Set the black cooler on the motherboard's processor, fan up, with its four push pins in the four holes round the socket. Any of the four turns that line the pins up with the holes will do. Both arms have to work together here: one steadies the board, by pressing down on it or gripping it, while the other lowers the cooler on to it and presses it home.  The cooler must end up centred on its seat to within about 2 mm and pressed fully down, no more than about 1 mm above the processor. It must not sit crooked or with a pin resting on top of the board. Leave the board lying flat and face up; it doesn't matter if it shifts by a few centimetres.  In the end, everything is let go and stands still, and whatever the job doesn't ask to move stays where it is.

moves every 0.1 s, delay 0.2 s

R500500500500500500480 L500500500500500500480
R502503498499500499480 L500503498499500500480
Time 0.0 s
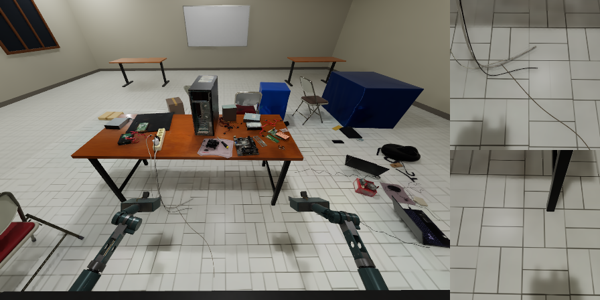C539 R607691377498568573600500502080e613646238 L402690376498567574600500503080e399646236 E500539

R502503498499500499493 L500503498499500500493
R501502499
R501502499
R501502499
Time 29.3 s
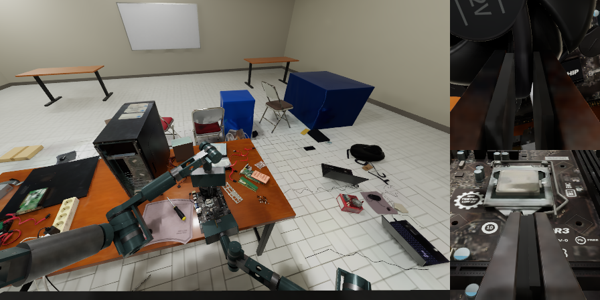C539 R489690357467533588594501534000e585641254 L487663365500600499600500506006e428608306 E500539

hold
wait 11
L500506500
L500512500
L500511500
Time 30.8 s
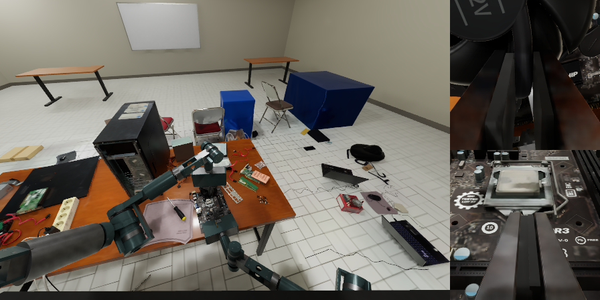C539 R489690357467533588594501534000e585641254 L488664366500600500600500506006e428607307 E500539

L499510500e490494507
L499510500e488493508
L496509502
L499509500
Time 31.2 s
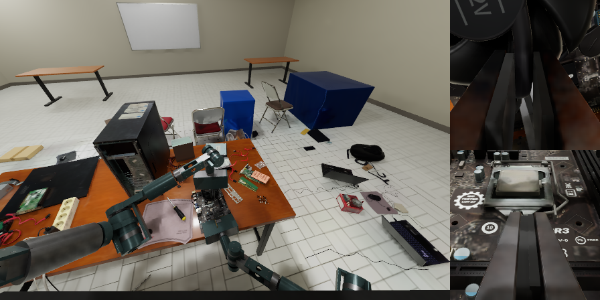C539 R489690357467533588594501534000e585641254 L488668365500600500600500505006e427607307 E500539

L500508500
L500508500
L500507500
L500506500e496497503
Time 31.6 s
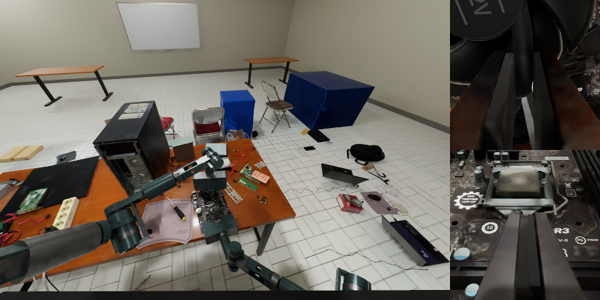C539 R489690357467533588594501534000e585641254 L488672366500600500600500507006e426606308 E500539

L500505500e496497503
L499505500
L499505500
L499503500
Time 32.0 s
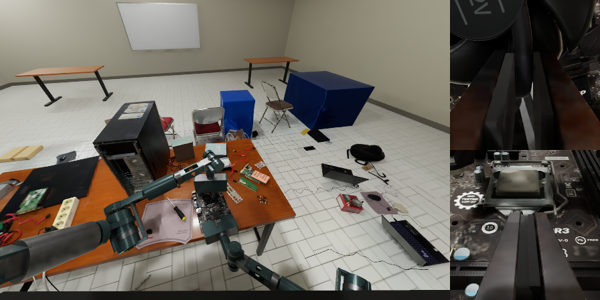C539 R489690357467533588594501534000e585641254 L488674366500600500600500505006e426606308 E500539

R501502500 L500503500
L500504500
L500504500
R501502499 L500504500
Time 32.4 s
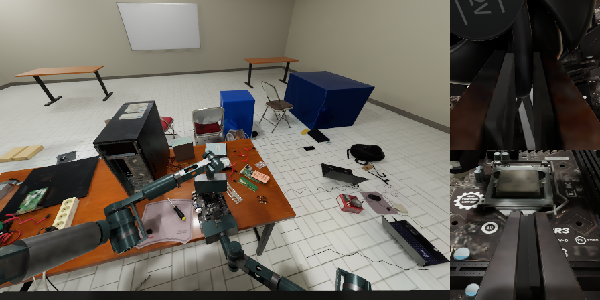C539 R489690357467533588594501534000e585641254 L488675366500600500600500506006e426606308 E500539

R500502499 L500504500
L500504500
R501502499 L499504500
R501502499 L499504500
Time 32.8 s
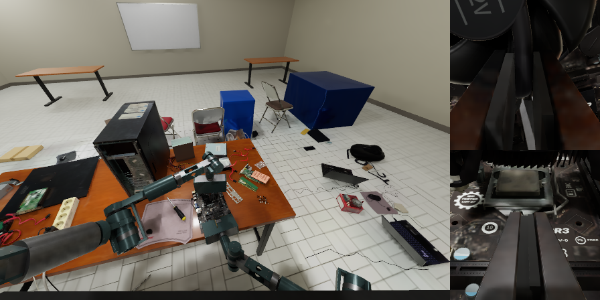C539 R489690357467533589594500534000e585641254 L487677366500600500600500507006e426607308 E500539

R501502499 L500504500
L500502500
R501502500
hold
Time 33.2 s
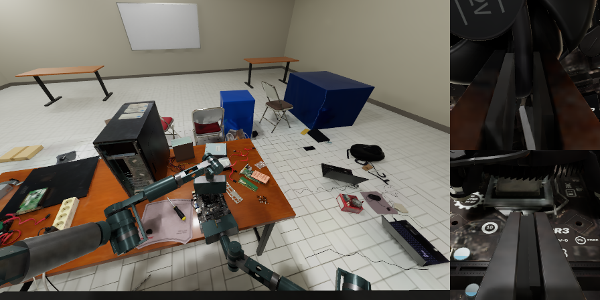C539 R489690357467533589594501534000e585641254 L487679366500600500600500507006e426607308 E500539

R501502499
R501502499
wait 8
L499501498500501499495
L498502498
L497502498500501500495
L497502498
L498502498500501500495
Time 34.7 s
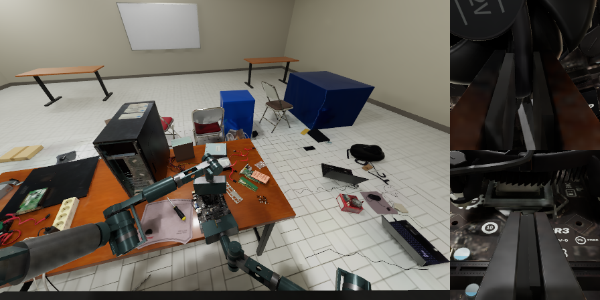C539 R489690357467533588594501534000e585641254 L487679366501600500600499505006e425608307 E500539

R501502499 L498503498500502500495
L497503498
L498502498
L500502500
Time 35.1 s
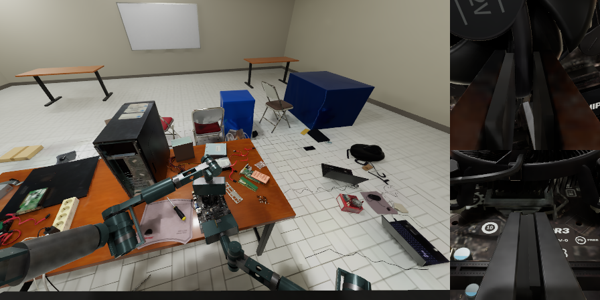C539 R489690357467533588594501534000e585641254 L487680365501600500600499502006e424609307 E500539

L500504501
L500504501
L500504500
L500502500
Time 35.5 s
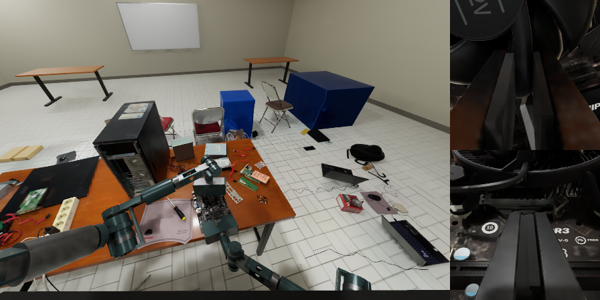C539 R489690357467533588594501534000e585641254 L488681365502600500600498502006e424609306 E500539

hold
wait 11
L500498500
L500496500
L500496500
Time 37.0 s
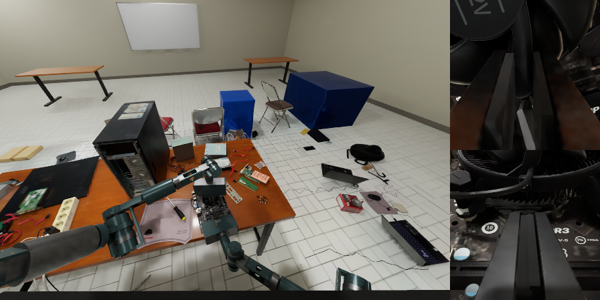C539 R489690357467533588594501535000e585641254 L488681365502600500600498502006e424609306 E500539

L500496500
R501502500 L500497501
hold
hold
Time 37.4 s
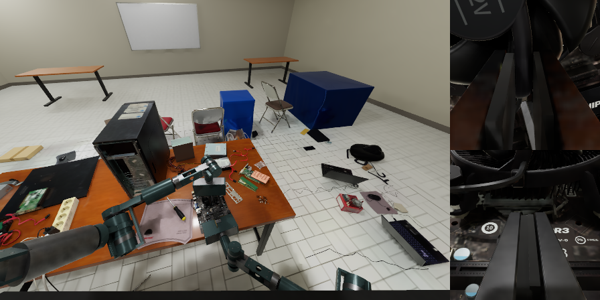C539 R489690357467533588594501535000e585641254 L487680364501600500600499503006e424609307 E500539

hold
hold
R501502499
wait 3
R501502500
R501502500
hold
R501502499
L500498500
L500495500
L500495500
L500495500
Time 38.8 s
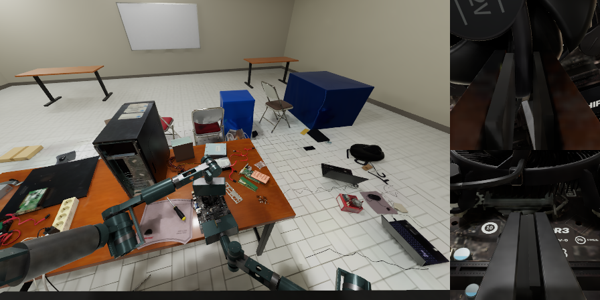C539 R489690357467533588594501535000e585641254 L487679364501600500600499502006e424609307 E500539

L500497500
R501502499
hold
hold
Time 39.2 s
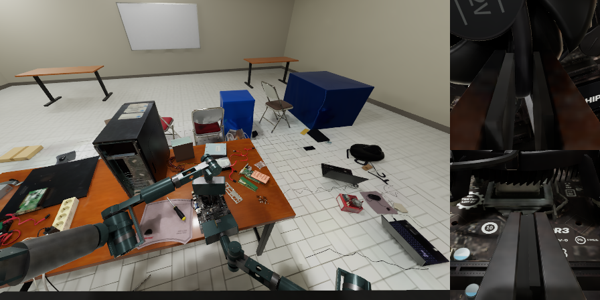C539 R489690357467533588594501535000e585641254 L487678364501600500600499502006e423609307 E500539

R501502500
R501502500
R501502499
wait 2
R501502500
hold
R501502499
R501502499
L499500500499500501495
L497501501
L496501501500499501495
L496500501499498502495
L497501501
L498502500
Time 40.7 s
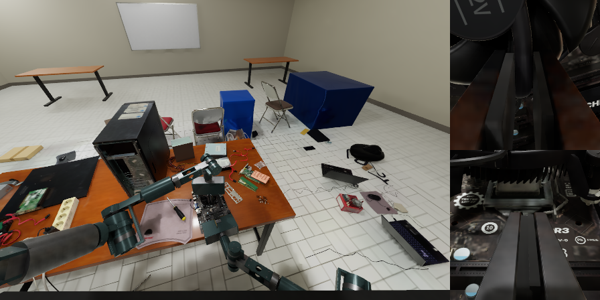C539 R489690357467533588594501535000e585641254 L485679365498600499600502504006e423608307 E500539

L500503500
L500504500
L499504499
L499505499
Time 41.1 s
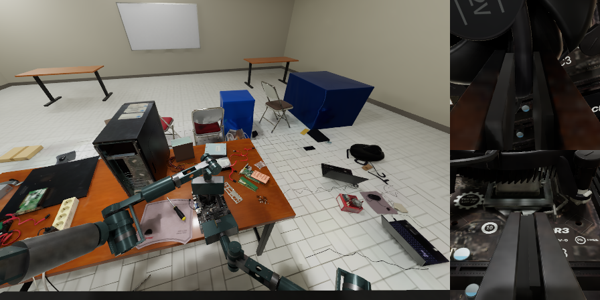C539 R489690357467533588594501535000e585641254 L484679365498600498600502504006e424608307 E500539

L500504500
L500502500
hold
hold
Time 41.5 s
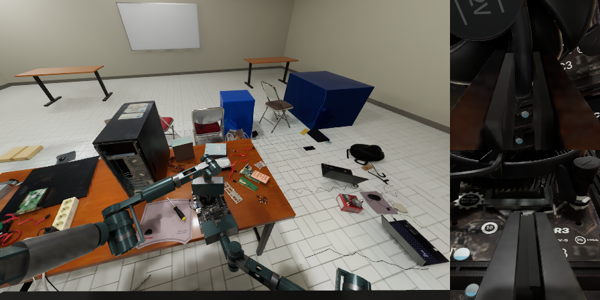C539 R489690357467533588594501535000e585641254 L484680366499600499600502505006e424608307 E500539

hold
hold
hold
hold
hold
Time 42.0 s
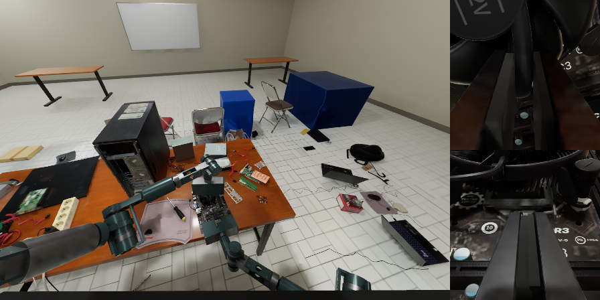C539 R489690357467533588594501535000e585641254 L484680366498600499600502504006e424608307 E500539

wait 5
L501502500
L502503500500499500495
L501502500
L500502500
L501503500
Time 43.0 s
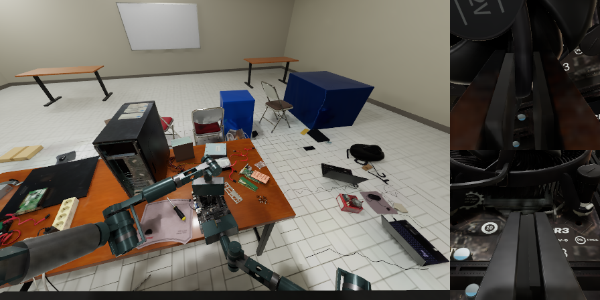C539 R489690357467533588594501535000e585641254 L485681366498600498600502505006e425608307 E500539

L501502500
hold
hold
hold
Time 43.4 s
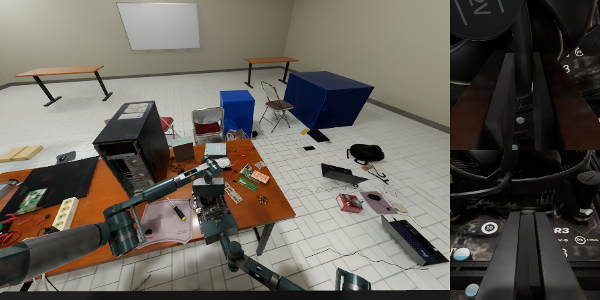C539 R489690357467533588594501535000e585641254 L485682365498600498600502505006e425608307 E500539

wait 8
R501502499
L500501500
L500503500
L500504500
L500503500
L499503500
R501502500 L499504500
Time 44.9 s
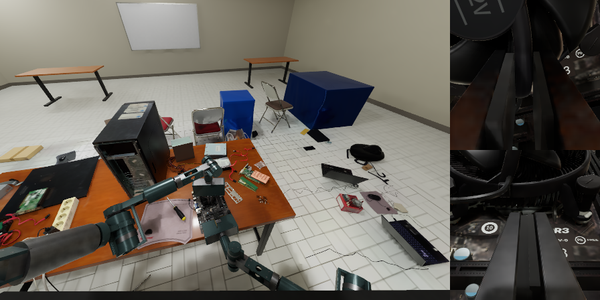C539 R489690357467533588594501535000e585641254 L485683366498600498600502506006e425608307 E500539

L500503500
hold
R501502499
hold
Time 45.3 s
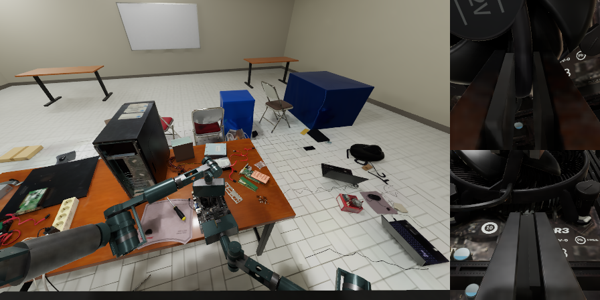C539 R489690357467533588594501535000e585641254 L485683366498600498600502506006e425608307 E500539

R501502499
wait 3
R501502500
hold
R501502499
hold
hold
L500500500500500500514
L500500500500500500511
L500500500
L500499500
R501496500 L500493500
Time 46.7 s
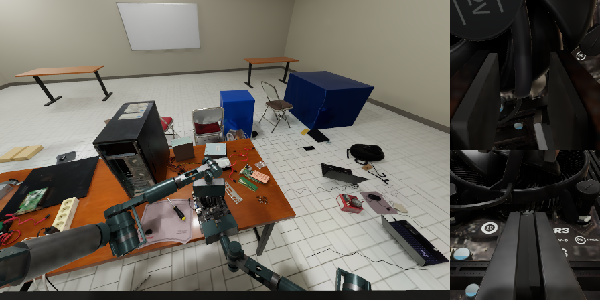C539 R489690357467533588594501535000e586641254 L485684366498600498600502506018e425608307 E500539

R501490500 L500487500
R501494499 L500492500
R501493499 L500492500
R501489499e507500506 L500487500
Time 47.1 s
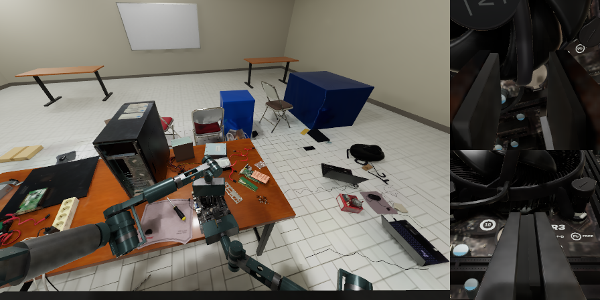C539 R489688356467534588594501534000e587641254 L485681365498600499600502505018e425608307 E500539

R501488499e508500507 L500486500
R500487499 L499486500
R500491499 L500491500
R502493496500500500533 L499490499500500500516
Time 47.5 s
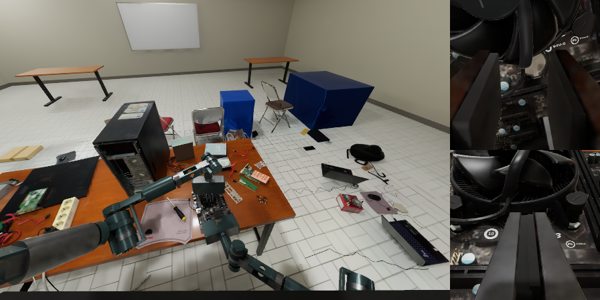C539 R490684355468535588594501534000e589642254 L485676365498600498600502505018e424607308 E500539

R503491494500500500533 L496488497500500500516
R502490493500500500516 L496487497
R502490493 L496487497
R502493494 L497489498
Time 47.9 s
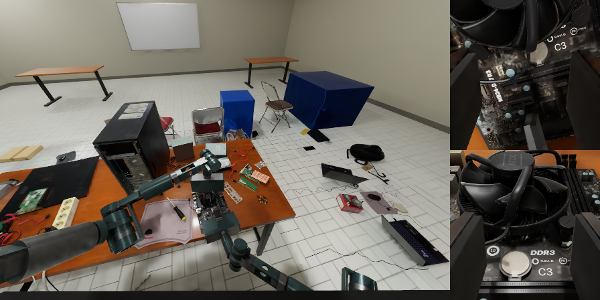C539 R491680354468535588594501534034e591642254 L484671364498600498600502505033e422607308 E500539

R503494493500500500516 L496491496500500500516
R504493491500500500516 L494491494500500500516
R504493489 L493490494
R502495492 L495492495
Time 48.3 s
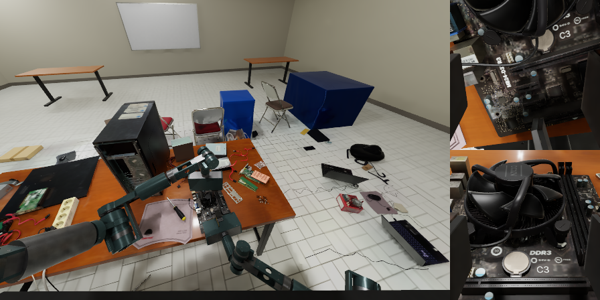C539 R492676351468534588594501534050e593643252 L482666362498600499600502505049e420608308 E500539

R501498496 L498496498
hold
hold
hold
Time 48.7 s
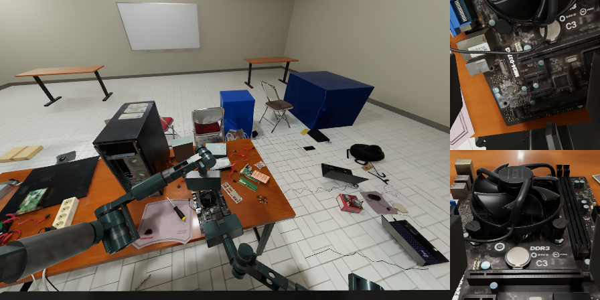C539 R493675349468534588594501534050e595643251 L481664361498600499600502505049e418608308 E500539

hold
hold
hold
hold
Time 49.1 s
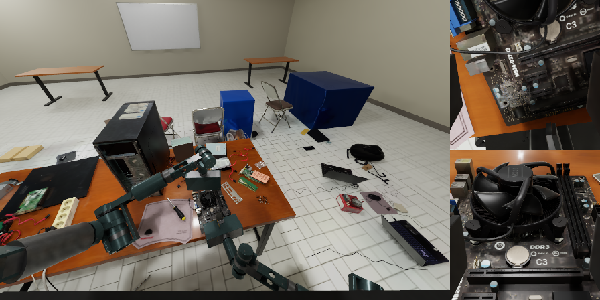C539 R493675349468535588594501534050e595643251 L481664361498600499600502505049e418608308 E500539

hold
hold
hold
hold
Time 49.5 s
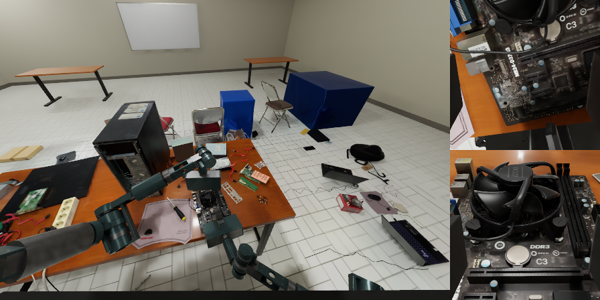C539 R493675349468535588594501534050e595643251 L481664361498600499600502505049e418608308 E500539

hold
hold
hold
hold
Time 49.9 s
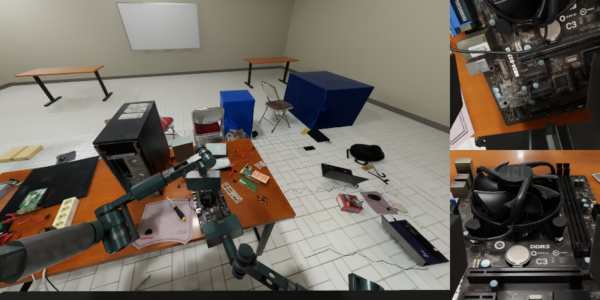C539 R493675349468535588594501534050e595643251 L481664361498600499600502505049e418608308 E500539

done
